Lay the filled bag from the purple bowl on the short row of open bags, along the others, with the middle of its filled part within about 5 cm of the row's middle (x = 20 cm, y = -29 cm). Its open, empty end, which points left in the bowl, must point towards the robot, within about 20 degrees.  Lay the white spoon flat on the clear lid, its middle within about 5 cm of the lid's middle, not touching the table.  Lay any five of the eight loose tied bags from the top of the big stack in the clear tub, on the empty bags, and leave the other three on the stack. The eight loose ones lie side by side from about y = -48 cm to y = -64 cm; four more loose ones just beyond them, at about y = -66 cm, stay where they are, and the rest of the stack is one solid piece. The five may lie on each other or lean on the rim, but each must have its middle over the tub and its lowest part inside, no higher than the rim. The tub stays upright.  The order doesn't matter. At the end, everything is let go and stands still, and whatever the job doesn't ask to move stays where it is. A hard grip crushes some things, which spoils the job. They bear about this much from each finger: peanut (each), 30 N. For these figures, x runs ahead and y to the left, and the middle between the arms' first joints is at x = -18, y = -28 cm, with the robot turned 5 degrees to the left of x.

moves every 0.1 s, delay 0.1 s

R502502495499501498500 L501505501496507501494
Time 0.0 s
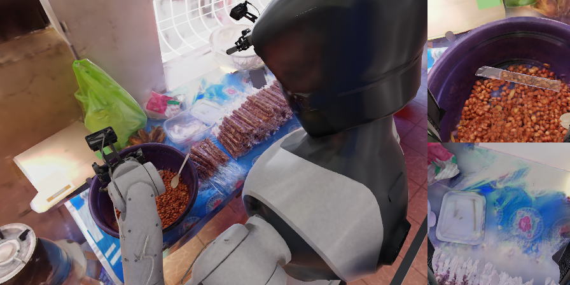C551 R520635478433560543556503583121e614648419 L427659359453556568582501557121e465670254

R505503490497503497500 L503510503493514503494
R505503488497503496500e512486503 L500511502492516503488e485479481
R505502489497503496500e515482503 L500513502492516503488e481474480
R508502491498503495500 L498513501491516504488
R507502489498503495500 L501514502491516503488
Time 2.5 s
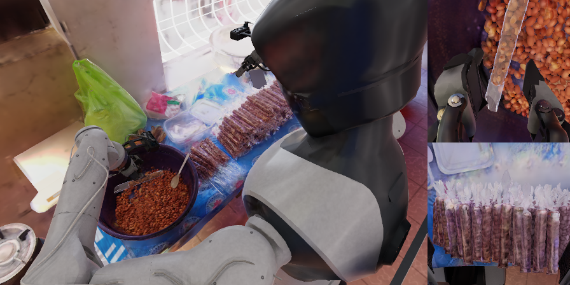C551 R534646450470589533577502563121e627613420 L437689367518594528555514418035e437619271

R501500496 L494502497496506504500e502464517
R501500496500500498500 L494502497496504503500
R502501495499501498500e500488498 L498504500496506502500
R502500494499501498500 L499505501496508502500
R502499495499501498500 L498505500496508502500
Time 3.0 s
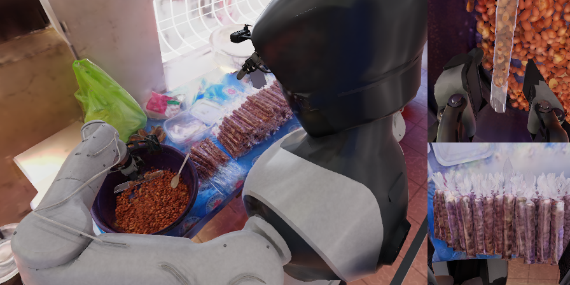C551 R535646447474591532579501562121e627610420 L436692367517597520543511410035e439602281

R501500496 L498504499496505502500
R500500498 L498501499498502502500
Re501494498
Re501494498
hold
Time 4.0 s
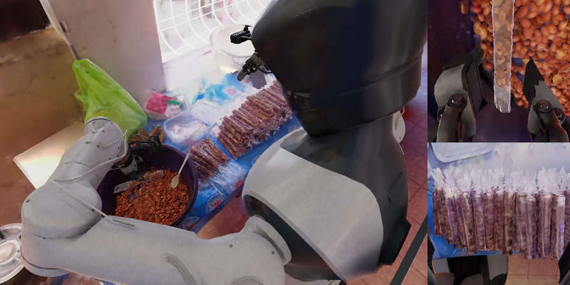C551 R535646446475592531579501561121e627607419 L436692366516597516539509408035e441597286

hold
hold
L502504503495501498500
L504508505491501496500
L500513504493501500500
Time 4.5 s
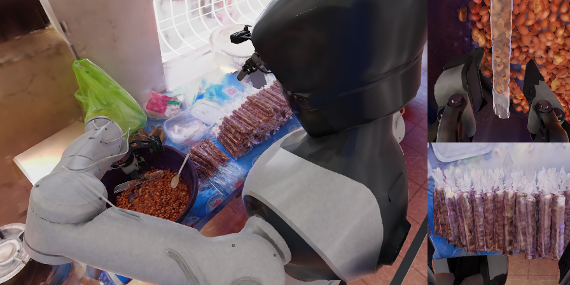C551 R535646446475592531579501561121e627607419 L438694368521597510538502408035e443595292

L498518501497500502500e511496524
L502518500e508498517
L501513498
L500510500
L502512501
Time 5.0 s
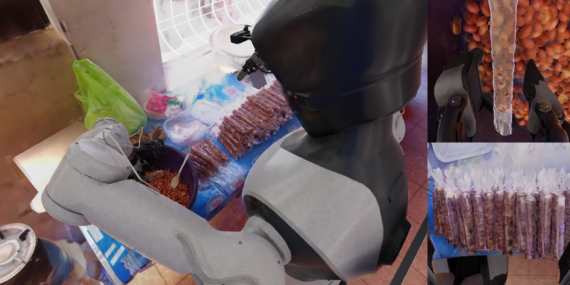C551 R535646446475592531579501561121e627607419 L438701368519598508538500407035e448592303

L501508500500500500494e507497512
L501503500499500500494e510493513
L498499499499500501488
L499499500500500500488
L500499500500500500488
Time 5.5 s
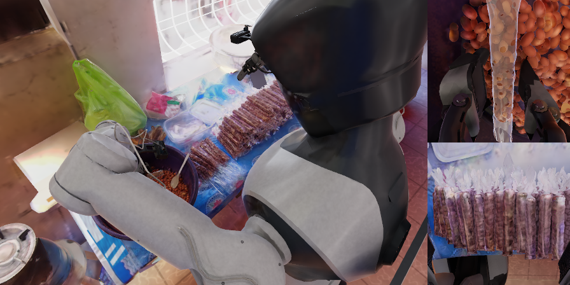C551 R535646446475592531579501561121e627607419 L438703368519598508538500408020e451590306

L500500500500500500489e508494510
L501481500500500500490e512481506
L500462500499501501491
L501452505501500500495
L502453505501500500495
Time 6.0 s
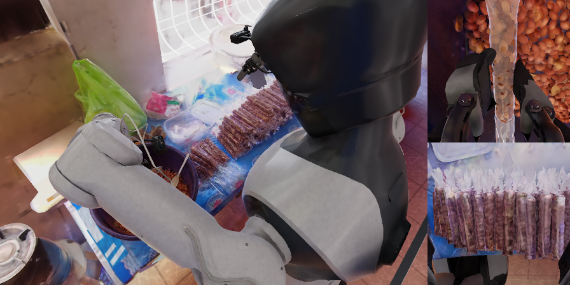C551 R535646446475592531579501561121e627607419 L439691368519598507538499407015e454584306

L501472503501500500494
L500491503501500500504e507492502
Le505497504
hold
hold
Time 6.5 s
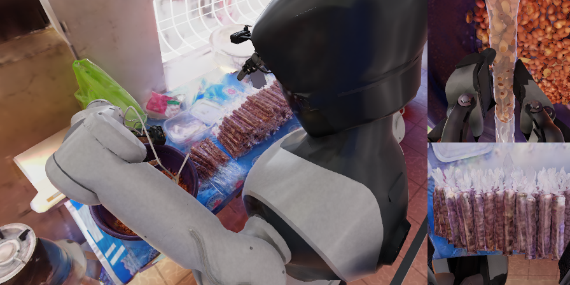C551 R535646446475592531579501561121e627607419 L439684369519598507537499407015e456579305

hold
hold
hold
hold
hold
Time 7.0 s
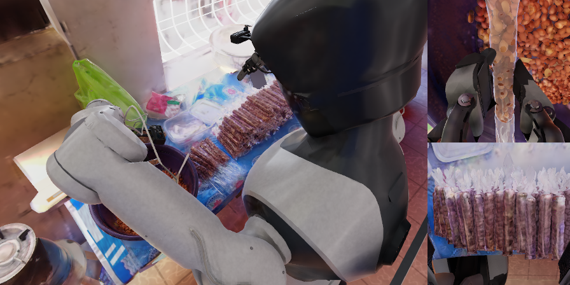C551 R535646446475592531579501561121e627607419 L439684369519598507538499407015e458577305

L507488505501491499500
L514476510502483497500
L517473510502482498500
Re502491497 L516476509502482498500
Re502488496 L518480508501482498500
R501498501 L519484507501482498500
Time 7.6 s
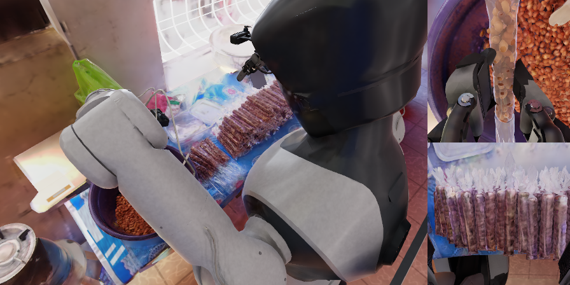C551 R535646446475592531579501561121e627605419 L448672375521596519567500426015e468568306

L520489506500482498500
L519492505499482497500
Re502488496 L521496506498482497500e516491500
Re502486495 L522498506499481497500e510492496
R501498502 L529498508500482495500
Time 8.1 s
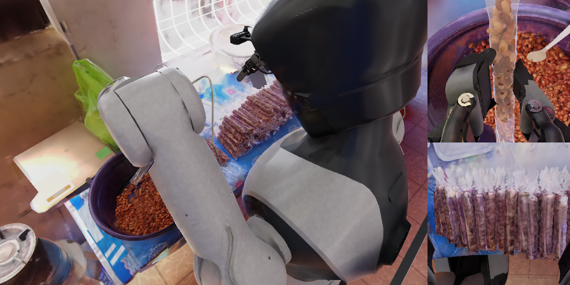C551 R535646446475592531579501561121e628603418 L459668380518595527589496455015e481561309

L527500506499483496500
L527501506499483497500e512493498
Re502487495 L527501506499482497500e509494496
Re502486494 L530500508500482495500
R502498502 L528501507500483496500
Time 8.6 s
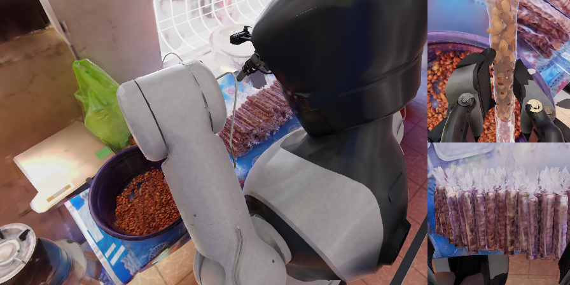C551 R535646446475592531579500561121e628600417 L472668384514593533599489489015e487557308

R505506499498500498494 L526503506499483496500
R510512497495500496494 L525504506499482496500
R513515498494500495488 L524505506500482496500e502499500
R513515498494499496488e503490495 L523507506500483496500e498500500
R513515498494499496488e503488494 L525511507498483496500
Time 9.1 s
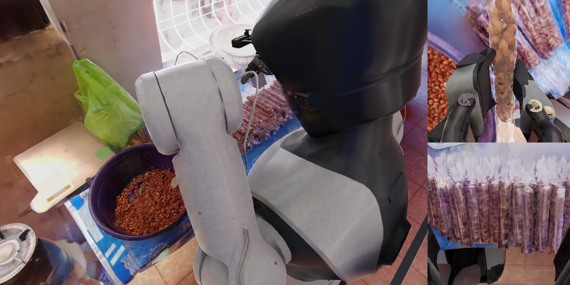C551 R539652444480595524577501563107e629599416 L483670388508593537596483524015e492557310

R513512499495500495488 L526515507496483496500
R512513498495500495488 L526522509495485497500
R512514498494500496488 L523527510494486499500e493518523
R513515498494500496488 L521532508493486499500e486524524
R513515497494500496488e500488495 L521533508494486496500
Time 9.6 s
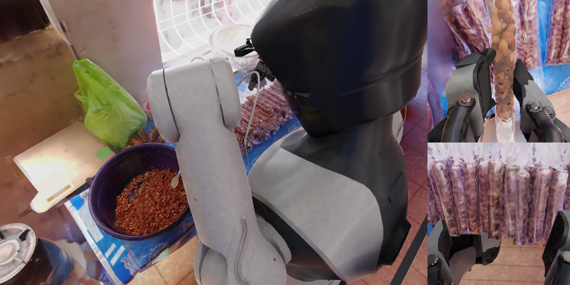C551 R545658443488598515576499565086e629597415 L493681392499596529583484554015e492563317

R508510499496501497488e499484494 L512521504496493497500
R508505502498501497488 L509518504496495499500
R508507500497500498488 L507520505496491499500e484522514
R508509499496501498488 L510522504496492499500e479525513
R505506500497501499488e499487495 L509513503498496497500
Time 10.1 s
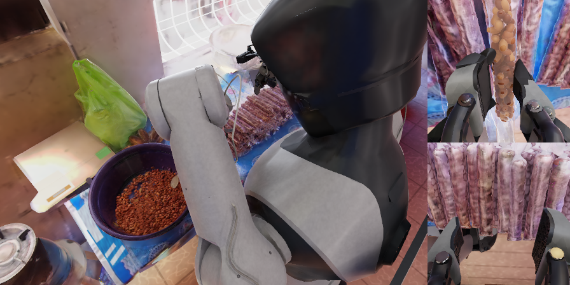C551 R549662442494599509575499566065e628594415 L497692394496598521572488568015e488572326

R507507499497501498488e498484494 L507510502499498498500
R509506501498501497488 L503511501
R508507500497501498488 L503512500499499500500e486515504
R506505500498501499493 L502508499e482513501
R505505500498502500488e498487494 L504506500
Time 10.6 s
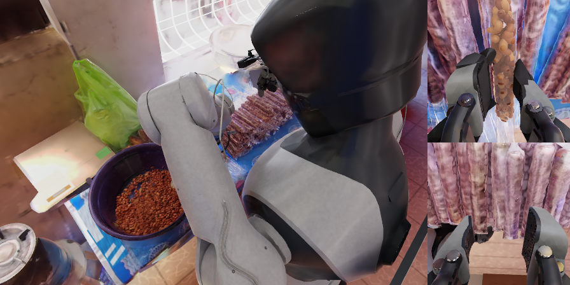C551 R552666441498600504574499567045e627592414 L498696395496598520571488570015e483578328

R506505500497501499488e497485494 L502505500
R507503503499501498492 L501505500
R505503502499502499500 L501505500e490509500
R506504500498502500500 L501506500e488510500
R506505500497502500500e497489495 L503505500
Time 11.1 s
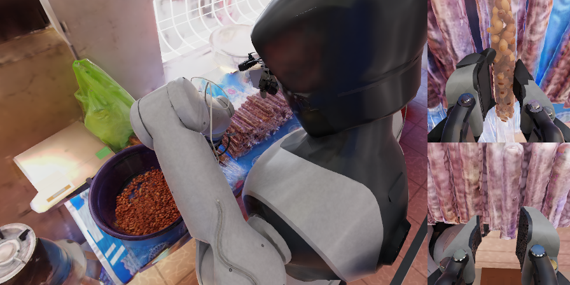C551 R554668440500600501574499567034e626589413 L499699395497598520571488570015e480581329

R504503501e497488495 L502503500
R503499504
R501498503
R502499503
R501499502
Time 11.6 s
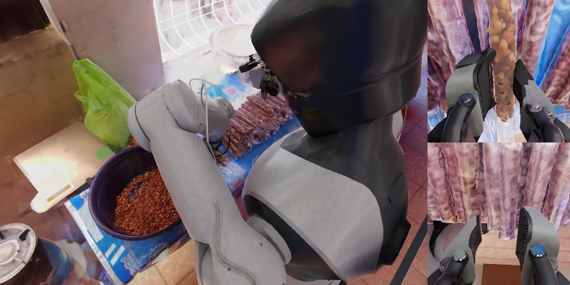C551 R555669440500600499575500567034e625587412 L499700395497598520571488570015e479582329

hold
hold
hold
hold
hold
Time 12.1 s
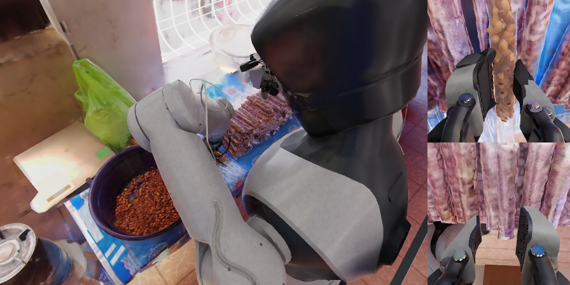C551 R555669441500600499575501566034e625587412 L499700395497598520571488570015e479582329

R500510500 L500500500500500500514
R500519500 L500499500500500500512
R502520498 L500499500500500500507
R502515498 L500498500
R501512498 L500491500e494498495
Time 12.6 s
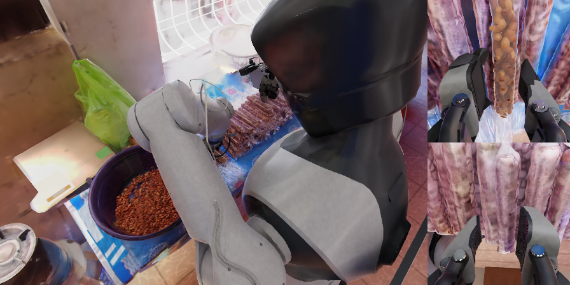C551 R554674441499600500575501566034e625588413 L499699395497598520571488570026e479582328

R501512498e496499501 L500484500e494494493
R501508498500500499494e496497500 L500481499
R502503498500499499494 L499480498
R501501498500499499488 L495476497500501501500
R500500499500500500488 L492472496500501502500
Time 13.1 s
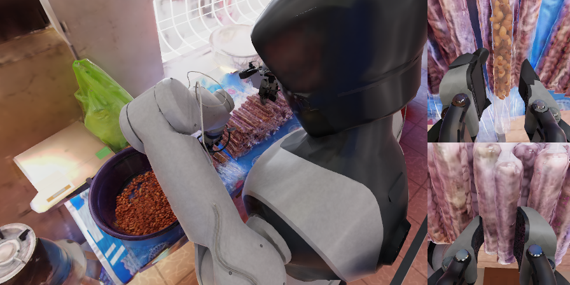C551 R554677441500600500575500566025e623588414 L498690394497598520571488569026e477577324

R500500499500500500488 L490470496500501503500
R500500499500500500489 L490470496500502503500
R500500500500500500490 L494482498
R500488500500500500491 L494482498e511485492
R500477500500500500494 L493477495500501502500e513481488
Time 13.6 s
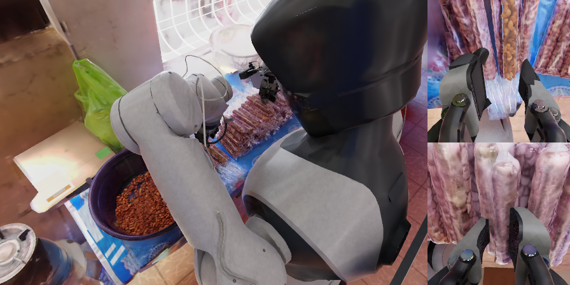C551 R555676440501600499575500566018e624587413 L495678393495598520573490568026e478569318

R498471502501500500504 L488471496500501504500
R498471502 L489471495500501503500
R498482502 L492482498
R499493502e499492496 L497495499
Re498494497 L500501497
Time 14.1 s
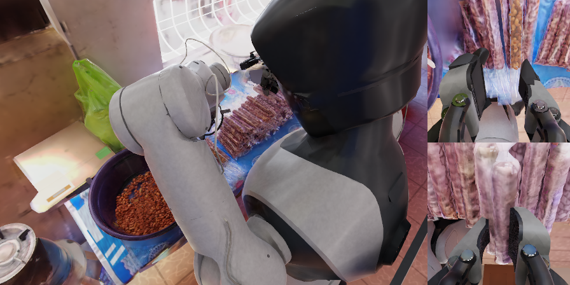C551 R554666440500600499575500566018e624584411 L490667392491597521574492567026e481563313

L500501498
hold
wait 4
R485501498500495500500 L490497494502502500500
R470502496501489500500 L479494488504503499500
R465504494502487499500 L473492486505502499500
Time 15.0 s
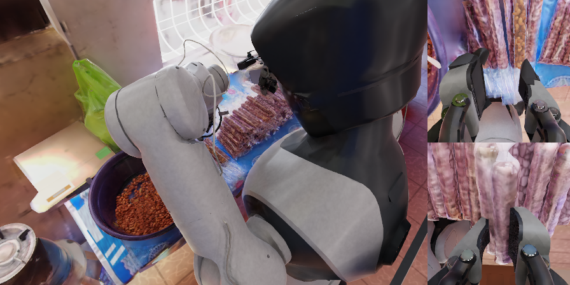C551 R549666440500600500570500572018e619582411 L486666389492597524576490565026e479562309

R466505494501487499500 L474492485505502499500
R465505494501487499500 L474492486505503499500
R465504494502487499500 L474492486505503499500
R465504493502487499500 L475492486505503499500
R465504494501487499500 L475492485505503499500e479504470
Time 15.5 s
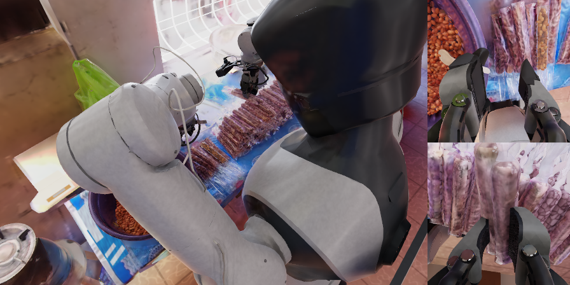C551 R531667438500600504551497586018e602580413 L473662383495594533579484559026e470560295

R465505494501487498500 L474492485505502499500e478506469
R465505494502487498500 L476492486505502498500
R464505494502487499500 L475492486505503499500
R464504494501488499500 L474492486505503499500
R465504494501488499500 L474493486505502499500
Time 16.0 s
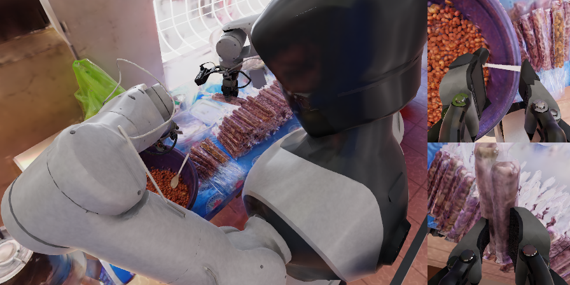C551 R512668436500600506530494595018e584581413 L460658376499591541582478552026e462563280

R465505494502487499500 L474493486505502499500e486512470
R465505494502487499500 L475492486505503498500e485514469
R464505493502487499500 L476492487506503498500
R464505493502487499500 L473491487506502499500
R465506493501487499500 L473491486505502499500
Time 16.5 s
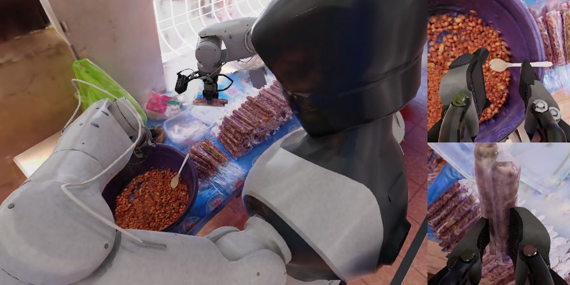C551 R494670433500600509506491599018e568586410 L447655369504587549585471545026e456568266

R465509494501486499500 L473491487505502499500
R465511494502485499500 L473492487505502499500e491518475
R468517493502486499500 L473492487506502499500e491520476
R470521493501488500500 L474491488506503499500
R476528494501491500500 L473492486505502499500
